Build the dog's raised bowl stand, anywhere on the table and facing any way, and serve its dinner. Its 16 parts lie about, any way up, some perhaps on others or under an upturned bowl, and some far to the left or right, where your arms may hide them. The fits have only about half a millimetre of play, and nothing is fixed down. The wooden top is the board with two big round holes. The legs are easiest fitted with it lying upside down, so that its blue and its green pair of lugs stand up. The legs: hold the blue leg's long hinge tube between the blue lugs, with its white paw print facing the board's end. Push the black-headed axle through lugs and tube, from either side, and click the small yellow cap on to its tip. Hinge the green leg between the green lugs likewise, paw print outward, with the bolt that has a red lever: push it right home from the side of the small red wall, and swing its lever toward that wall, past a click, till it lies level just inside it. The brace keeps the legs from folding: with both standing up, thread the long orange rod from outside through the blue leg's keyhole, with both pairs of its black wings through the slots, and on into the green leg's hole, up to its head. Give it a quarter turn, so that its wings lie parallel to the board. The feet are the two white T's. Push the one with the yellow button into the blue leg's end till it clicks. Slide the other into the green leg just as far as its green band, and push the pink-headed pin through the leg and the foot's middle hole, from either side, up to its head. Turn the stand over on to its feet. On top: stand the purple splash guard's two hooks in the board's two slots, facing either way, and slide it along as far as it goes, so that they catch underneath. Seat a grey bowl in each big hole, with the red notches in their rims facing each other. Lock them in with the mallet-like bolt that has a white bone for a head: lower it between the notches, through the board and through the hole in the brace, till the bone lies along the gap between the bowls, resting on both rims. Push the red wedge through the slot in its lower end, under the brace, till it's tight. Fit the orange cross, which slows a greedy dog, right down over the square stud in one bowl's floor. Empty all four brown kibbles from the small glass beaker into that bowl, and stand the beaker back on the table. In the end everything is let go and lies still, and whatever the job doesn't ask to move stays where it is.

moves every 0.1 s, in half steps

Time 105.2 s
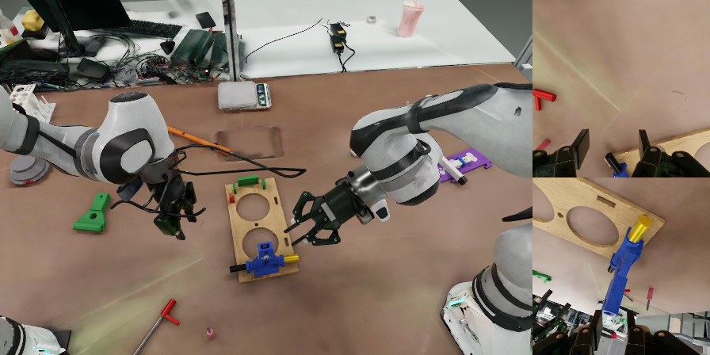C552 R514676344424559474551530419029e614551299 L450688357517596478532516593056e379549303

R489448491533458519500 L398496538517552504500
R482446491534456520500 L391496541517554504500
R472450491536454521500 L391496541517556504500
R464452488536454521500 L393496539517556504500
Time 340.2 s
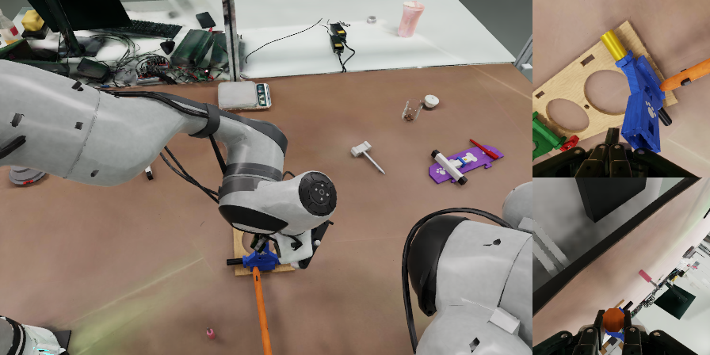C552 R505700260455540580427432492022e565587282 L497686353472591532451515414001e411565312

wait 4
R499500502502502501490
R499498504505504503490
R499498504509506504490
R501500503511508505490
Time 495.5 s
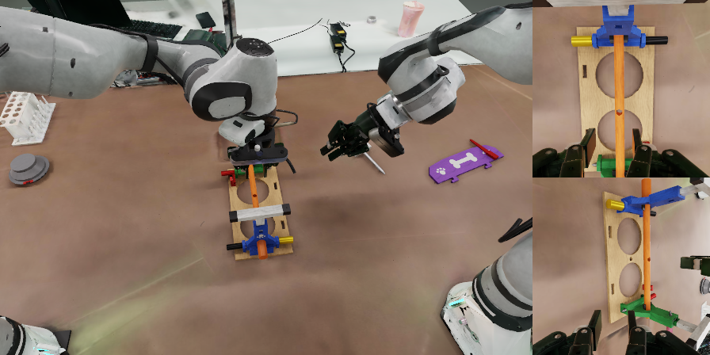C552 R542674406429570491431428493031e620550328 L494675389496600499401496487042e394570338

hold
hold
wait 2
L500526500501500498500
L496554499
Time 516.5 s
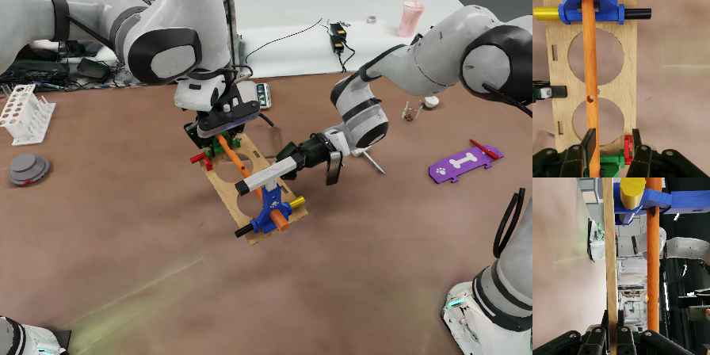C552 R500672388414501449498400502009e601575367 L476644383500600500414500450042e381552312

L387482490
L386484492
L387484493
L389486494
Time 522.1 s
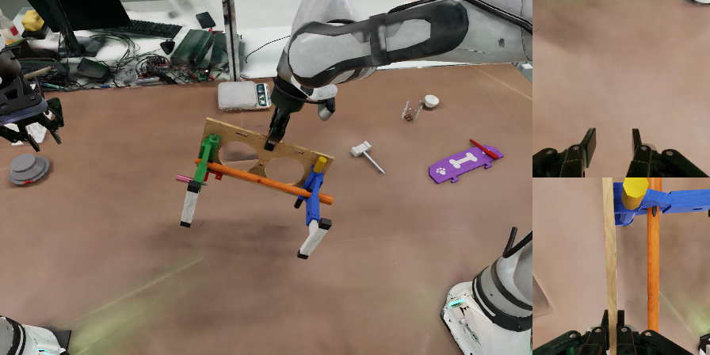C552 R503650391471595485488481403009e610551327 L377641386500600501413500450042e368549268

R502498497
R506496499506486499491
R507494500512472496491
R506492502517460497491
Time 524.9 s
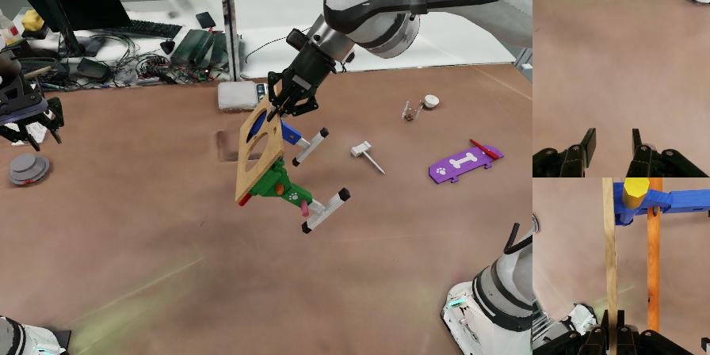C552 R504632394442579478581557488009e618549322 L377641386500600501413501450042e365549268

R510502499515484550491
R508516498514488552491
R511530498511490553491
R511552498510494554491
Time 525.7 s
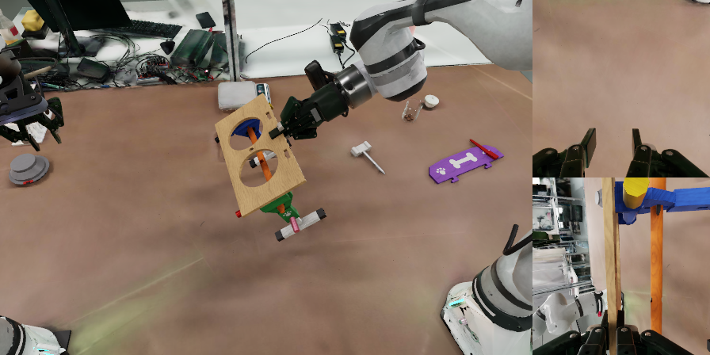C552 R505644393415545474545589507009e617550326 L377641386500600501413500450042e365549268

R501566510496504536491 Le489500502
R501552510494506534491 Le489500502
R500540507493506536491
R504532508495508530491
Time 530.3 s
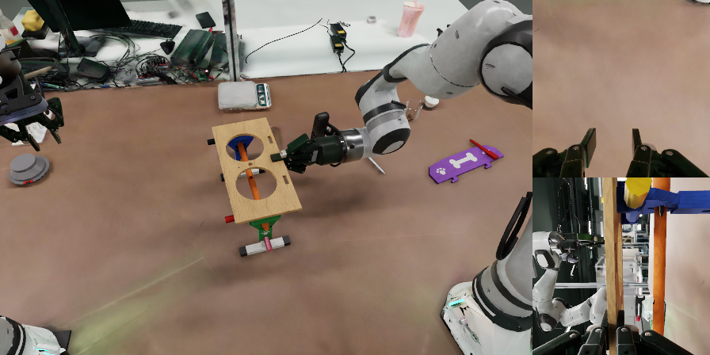C552 R505665394403495474495600499009e602566357 L377641386500600501413500450042e364549269

R502504497
R502504497
R502504497499498497531
R502504497499498497531
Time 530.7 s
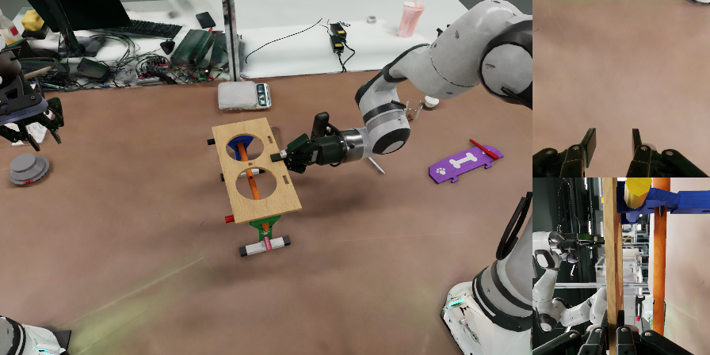C552 R505665394404494474494600499015e602566357 L377641386500600501413500450042e364549269

R502504497499498497531
R504510498501500496520
R505512496499500494508
R507514497
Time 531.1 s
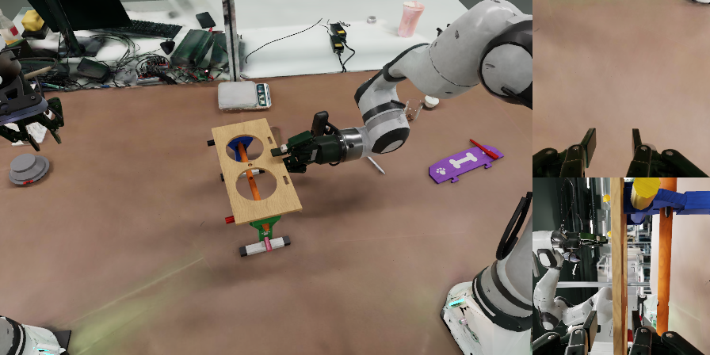C552 R504664394404494474494600500040e602566357 L377641386500600501413500450042e364549269

R505514496
R505512496
R506510494
R504506493
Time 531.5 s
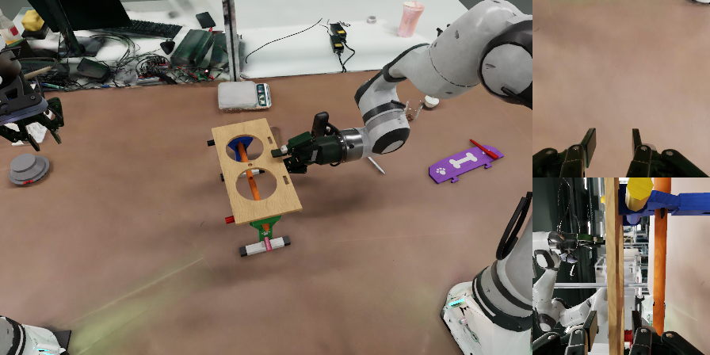C552 R505666394403495474495600500040e602566357 L377641386500600501413500450042e364549269

R503504495
R502500497
hold
hold
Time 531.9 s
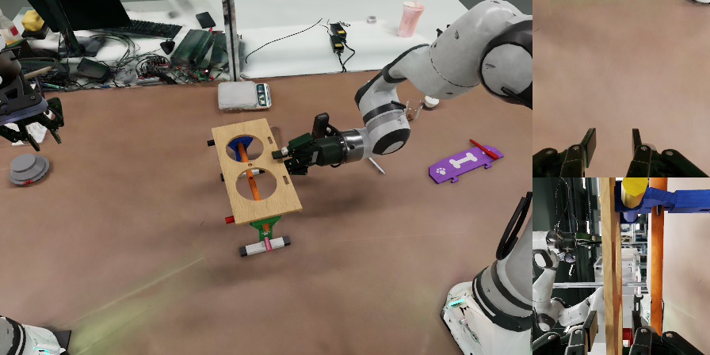C552 R505666394404496474496600499040e602566357 L377641386500600501413500450042e364549269

R529498507
R555500515
R583500524502500497490
R598496529502502494490
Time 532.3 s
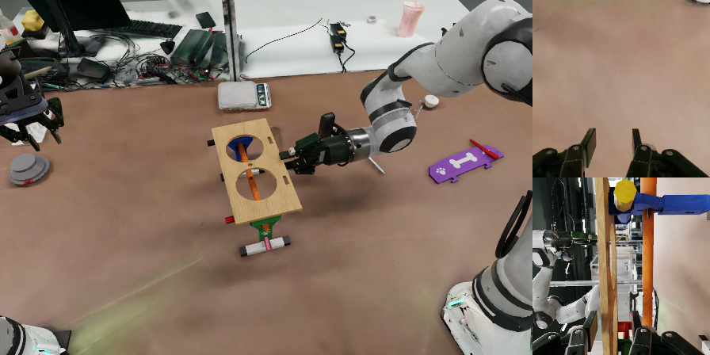C552 R512669396404499473499600500035e604566358 L377641386500600501413500450042e364549269

R602490527503500492491
R578482516
R573478512503500492500
R575480509504498491500
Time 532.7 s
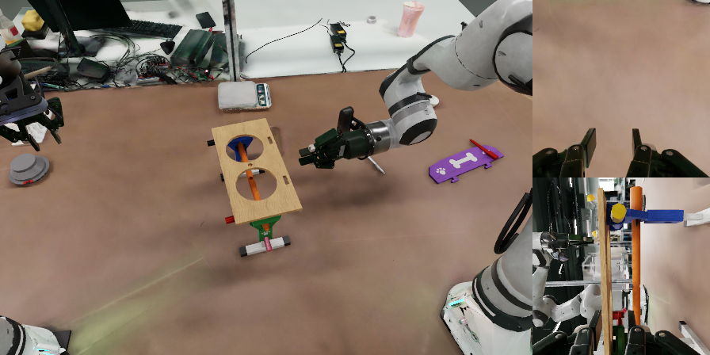C552 R525669400404505473504600501030e609564358 L377641386500600501413500450042e364549269

R586486511504498486500
R569486512505500489500
R574488515504502486500
R577492515505500484500
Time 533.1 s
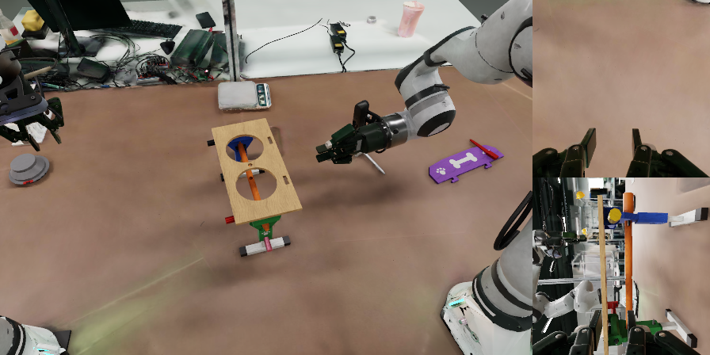C552 R537669402405512472511599504030e613562356 L377641386500600501413500450042e364549269

R585496516506498480500
R569492515505500484500
R571490516507500483500
R574492515508500481500
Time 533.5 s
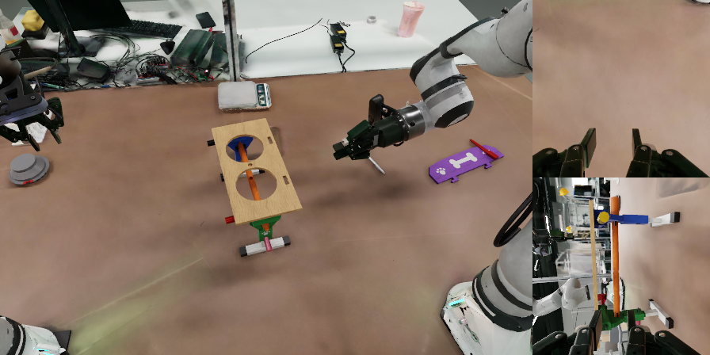C552 R549670405407522471521598506030e617560353 L377641386500600501413500450042e364549269

R583496516507500478500
R567492515505500484500
R570490517507500483500
R574492518506498480500
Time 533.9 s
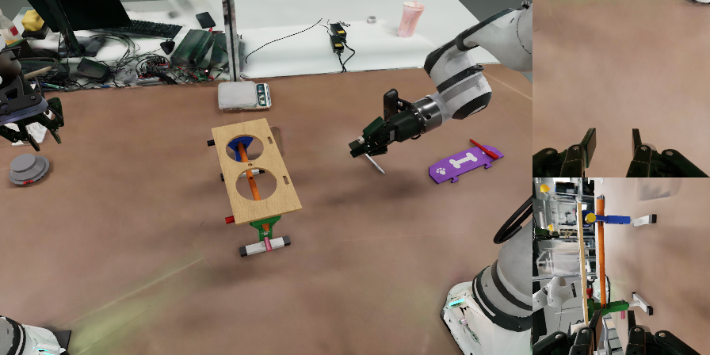C552 R561671407410532471531595510030e621557350 L377641386500600501413500450042e364549269

R584496522508498477500
R565490521508500481500
R567490525508500481500
R572492526507498478500
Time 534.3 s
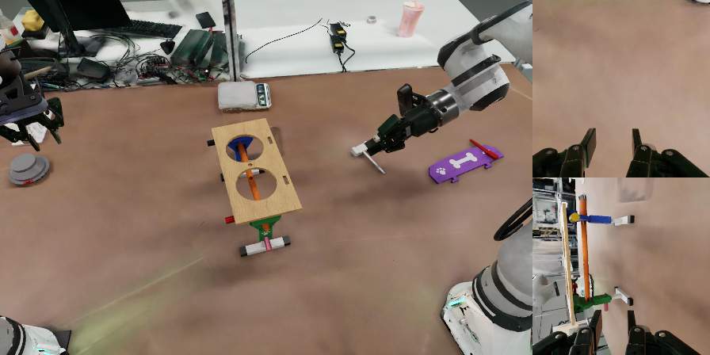C552 R573673409414543472541590513030e624556347 L377641386500600501413500450042e364549269

R582494528508496474500
R564492526508498481500
R566490527508498481500
R573492524507498478500
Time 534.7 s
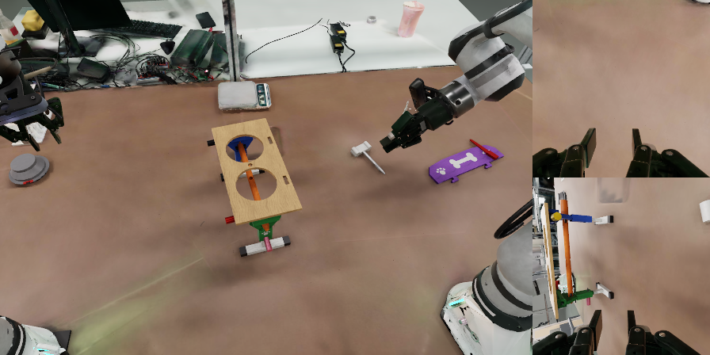C552 R584673412421554472552584517030e626555344 L377641386500600501413500450042e364549269

R583496526508496474500
R566492524506498480500
R567490525506498480500
R572492526507498478500
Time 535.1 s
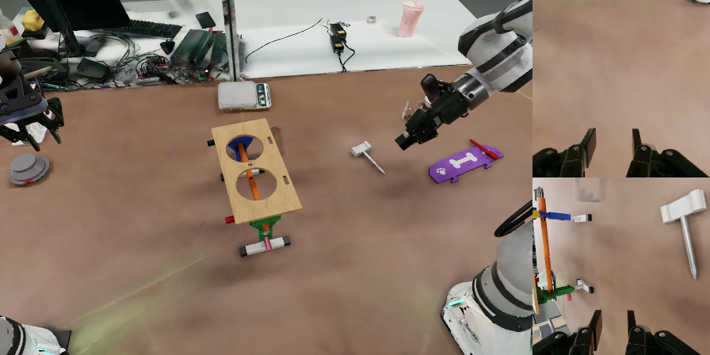C552 R596674415428564473561576520030e627554343 L377641386500600501413500450042e364549269

R582496528508496474500
R566492524506498480500
R567492525507498478500
R573494524507498478500
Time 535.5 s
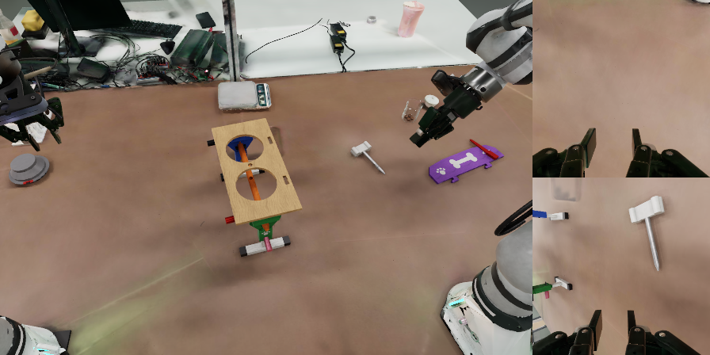C552 R608675418438574475570567524030e629553341 L377641386500600501413500450042e364549269

R583496526508496474500
R564492523506498480500
R566492524506498480500
R571494523507496478500
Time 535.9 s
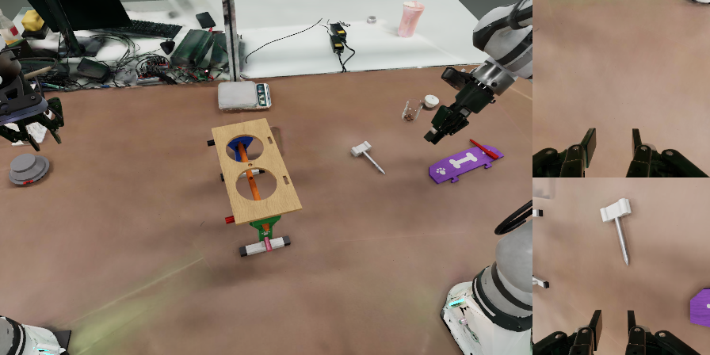C552 R620676421447582477577557527030e630553341 L377641386500600501413500450042e364549269

R583496526508496474500
R565494521506498480500
R567494522505498482500
R572496521506498480500
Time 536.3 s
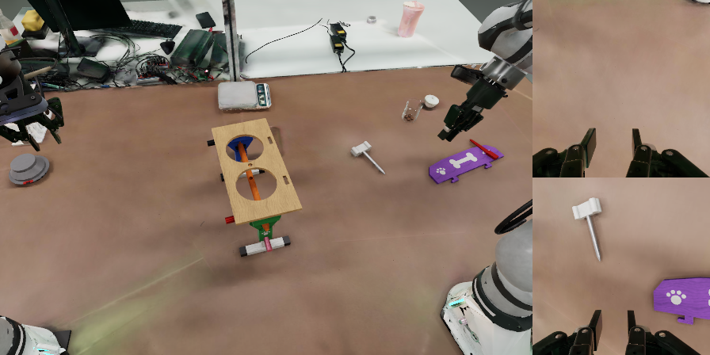C552 R630677423456588479583548530030e630553341 L377641386500600501413500450042e364549269

R584498525507496476500
R567498522505498482500
R568498524505498482500
R574502525504498479500
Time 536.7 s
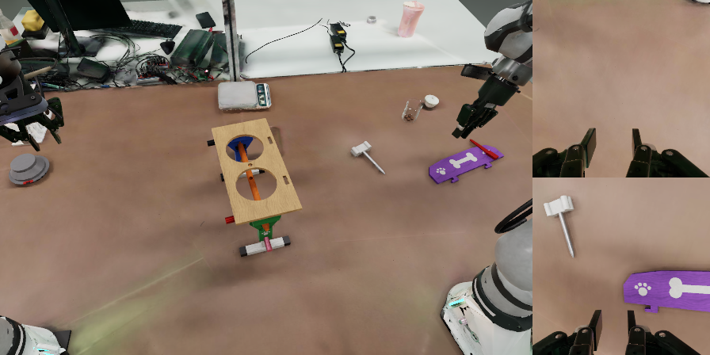C552 R643677426468593482587536533030e631553340 L377641386500600501413500450042e364549269

R587504529504496476500
R568504524503498481500
R572508526502498482500
R578514527502498479500
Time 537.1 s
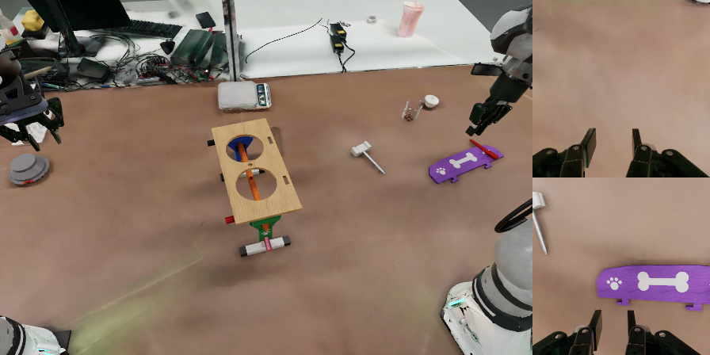C552 R654677429477596486590526535030e632553340 L377641386500600501413500450042e364549269

R591518529501498477500
R575518528500498481500
R578520527500498481500
R583520531500496481500
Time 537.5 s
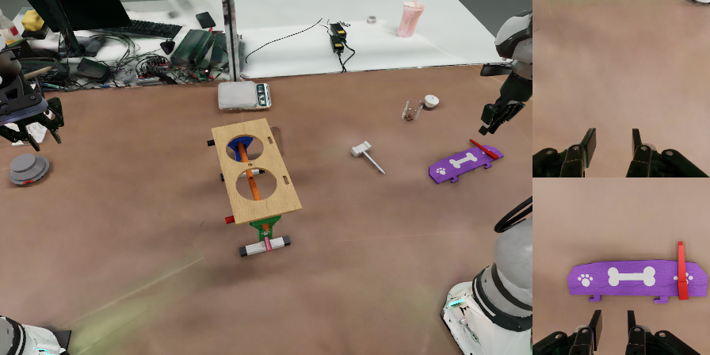C552 R666679431487598489592517535030e633554343 L377641386500600501413500450042e364549269

R593522533500496478500
R578518527499496483500
R579526526499496483500
R576530526499494483500
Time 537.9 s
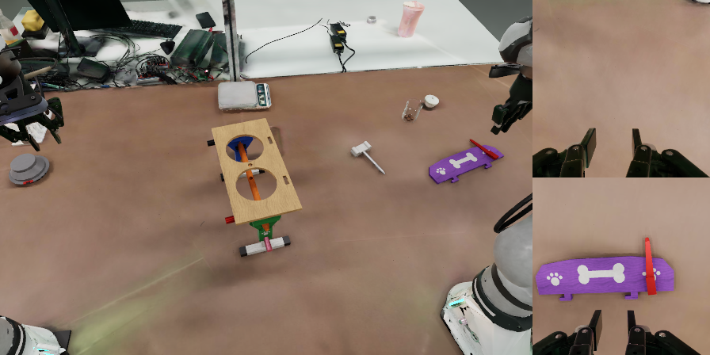C552 R677681434495599491593508535030e633556346 L377641386500600501413500450042e364549269

R576532526498494484500
R571530523499492487500
R556524520498492489500
R539528516497492493500
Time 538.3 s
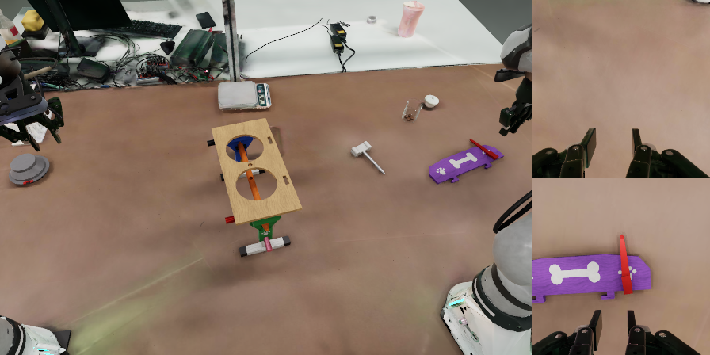C552 R685684436501600492594502535030e634558351 L377641386500600501413500450042e364549269

R526530512496492495500
R517532511496492495500
R513532509497492498500
R511532509497494498500
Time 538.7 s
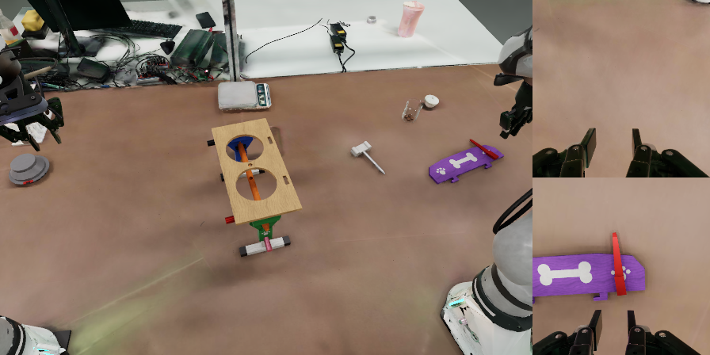C552 R687687436503600492594500535030e634559353 L377641386500600501413500450042e364549269

R509530508498494499500
R507530507498494499500
R504530508497494501500
R503524507499494502500
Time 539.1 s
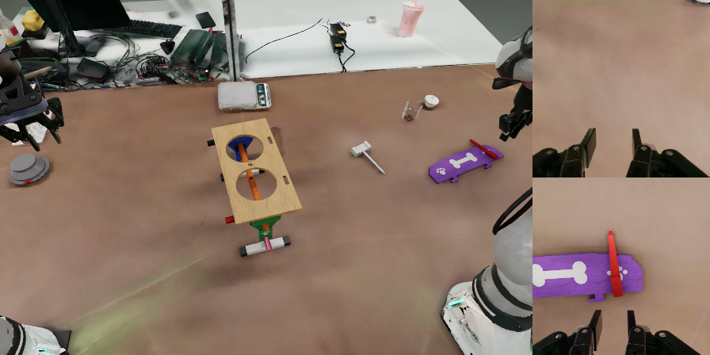C552 R689690436505600491593499536030e633560355 L377641386500600501413500450042e364549269

R500520507499494502500
R499514509499494502500
R497512508498494503500
R497512508499494504500
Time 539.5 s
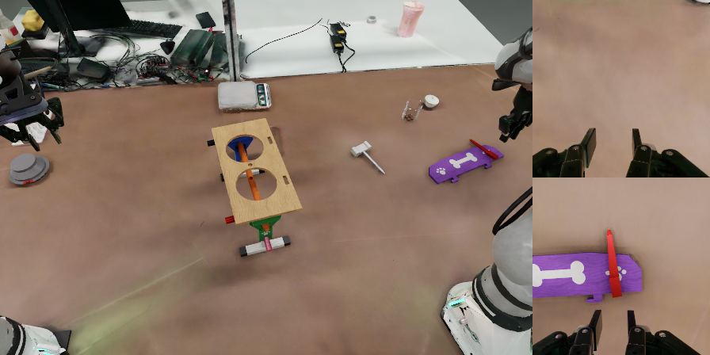C552 R689691436505599491593499536030e633560356 L377641386500600501413500450042e364549269

R497512508499494504500
R497510508
R496508509
R498504511
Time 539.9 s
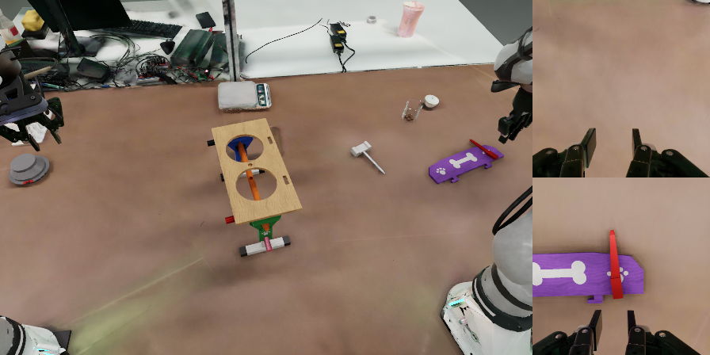C552 R689692436504600491592500538030e633561357 L377641386500600501413500450042e364549269

R500502507
R499500504
hold
R499496497
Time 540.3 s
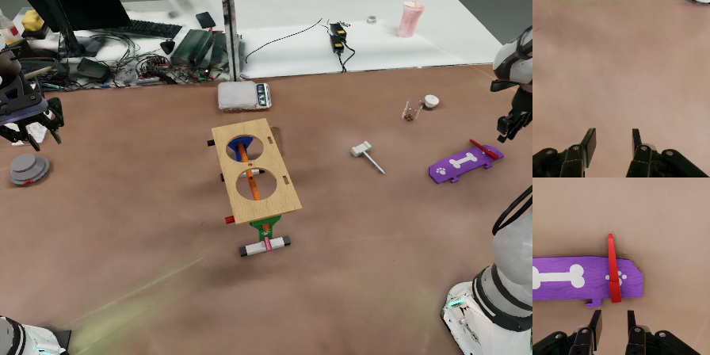C552 R689692437504600491592500538030e633562358 L377641386500600501413500450042e364549269

R498496496
R498496496
R496498495
R496498495
R496498495
R496496495
R497496498
R497496498
R498496499
R498496499
R498496499
R498496499
R498520499
R498544499
R499564497
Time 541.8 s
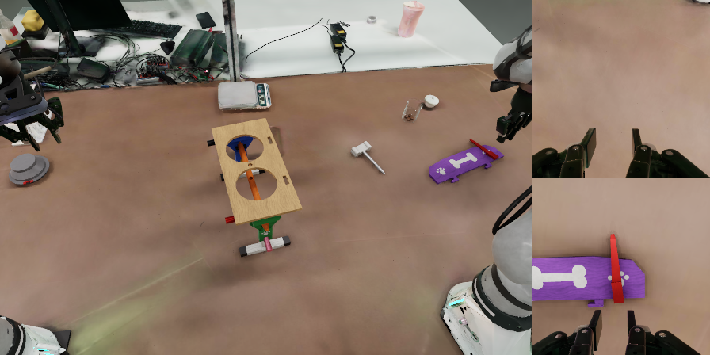C552 R688693437502600491592501538030e633562358 L377641386500600501413500450042e364549268

R504578498
R512578501
R513572502
R513562502
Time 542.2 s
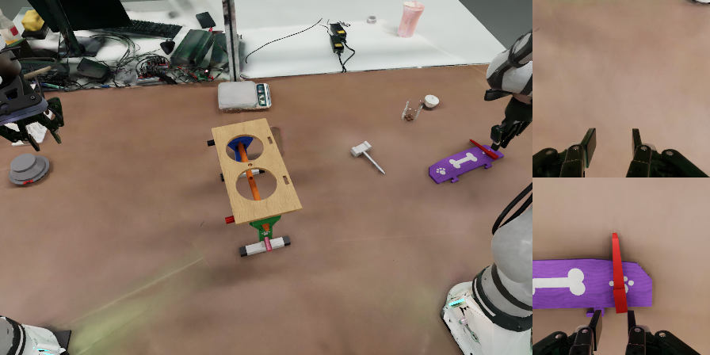C552 R687701436502599490592502538030e634565362 L377641386500600501413500450042e364549268

R512552503
R512542503
R512536503
R512536503
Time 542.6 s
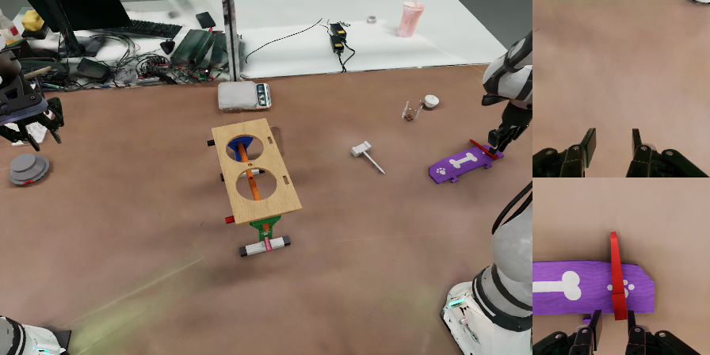C552 R687705436502599490592502538030e634566364 L377641386500600501413500450042e364549268

R512534503
R512532503
R511532502
R511530502
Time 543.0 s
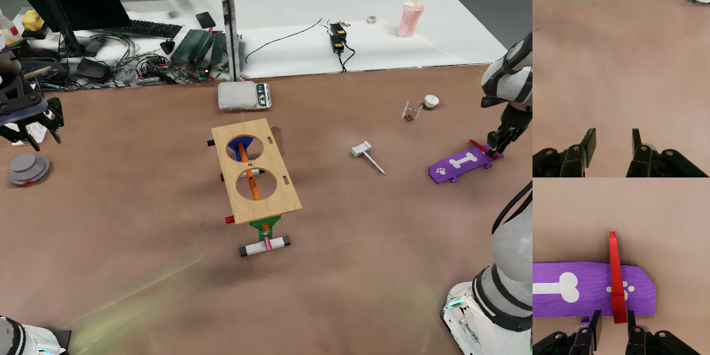C552 R687707436502599490593502538030e634567365 L377641386500600501413500450042e364549268

R511530502
R511528502
R512526503
R512522503
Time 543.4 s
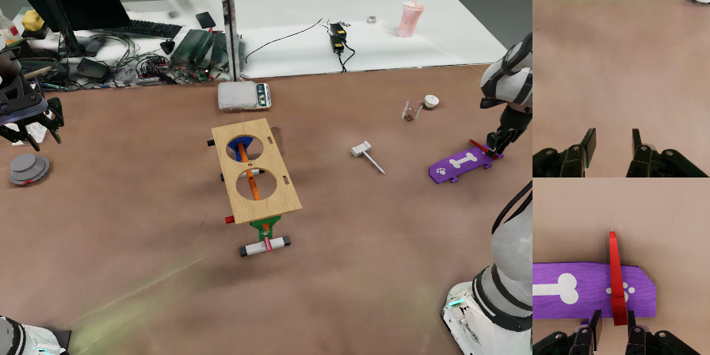C552 R687708436502599490593502538030e634568365 L377641386500600501413500450042e364549268

R512522503
R512520503
R511520502
R509520501
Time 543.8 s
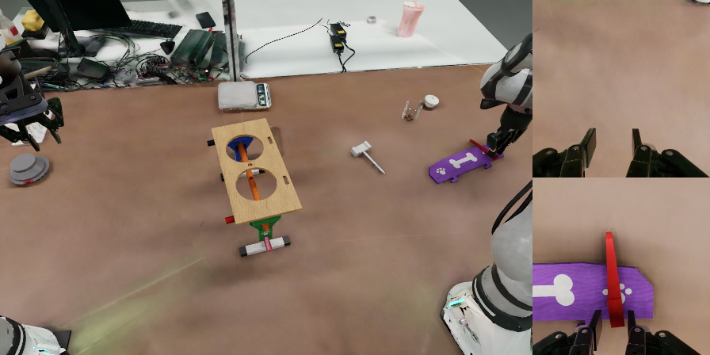C552 R688709436503600491592501538030e634568366 L377641386500600501413500450042e364549268

R506516499
R503508499
hold
R499496502
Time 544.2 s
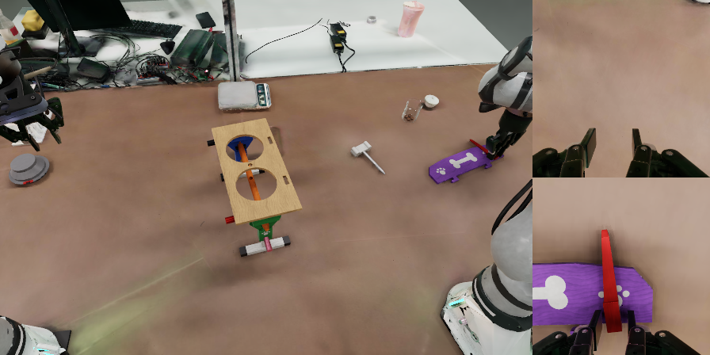C552 R689711436504600491592500538030e634569367 L377641386500600501413500450042e364549268

R497494501
R497494501
R497494501
R497494501
R497494501
R497494501
R497494501
R497494501
R498496499
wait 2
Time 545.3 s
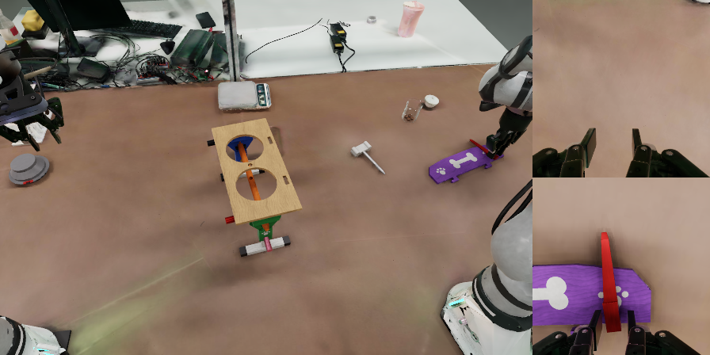C552 R689710437504600491592500538030e634569367 L377641386500600501413500450042e364549268

R498500496
R498500496
R498500496
R498500496497500501470
R498500496497500501470
R498500496497500501471
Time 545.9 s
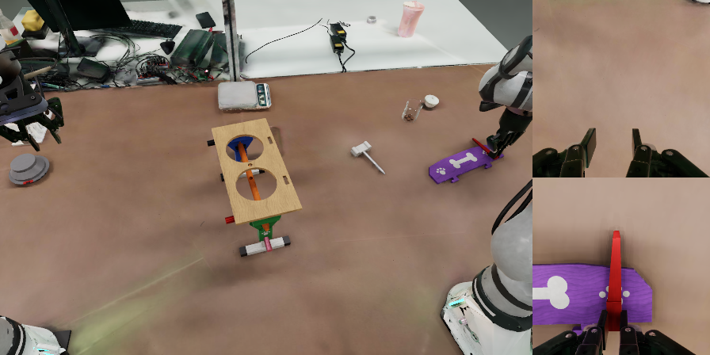C552 R689710436503600491592500538015e634569367 L377641386500600501413500450042e364549268

R499500497498500499485
R500500500500500500485
R500500500500500500485
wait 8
R500470500
R500442500
R497418508500484500490
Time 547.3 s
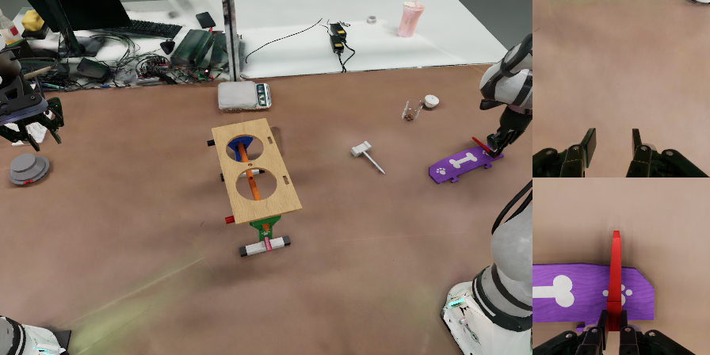C552 R688708437502600491592502539015e634568365 L377641386500600501413500450042e364549268

R498402518501470498490
R493416532499456497490
R487438544499448497490
R485468552498444496490
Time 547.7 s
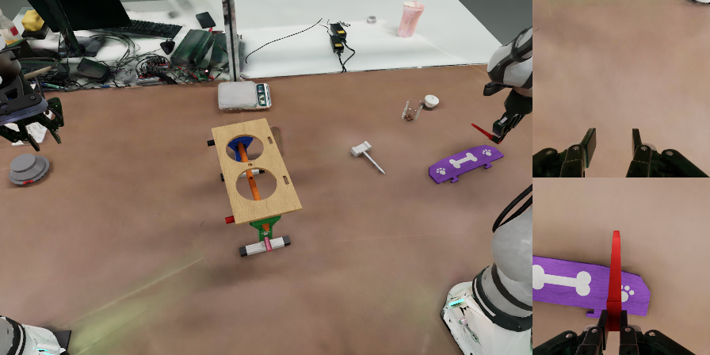C552 R685696440501600493585502553015e634563359 L377641386500600501413500450042e364549268

R483492558499444494490
R486506561499444494490
R491514561499444494490
R499520564499444494490
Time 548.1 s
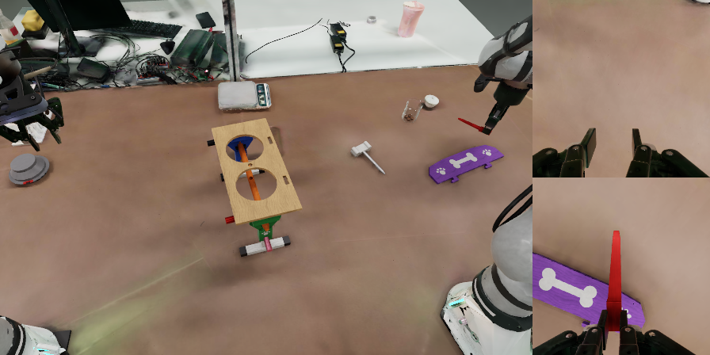C552 R678693448501600496564502577015e633563360 L377641386500600501413500450042e364549268

R504526567498444492490
R505532568500444493490
R503536572500444493490
R501542575500444493490
